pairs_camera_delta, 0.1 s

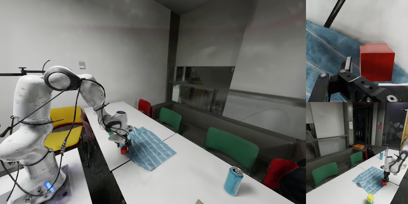R -255 399 869, -5 95 32, -96 -13 24, 88. Camera 708, 3 -95 -31

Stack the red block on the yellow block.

position x=+8 y=+16 z=+12 rotation rx=-0.5 ry=+0.9 rz=-0.5
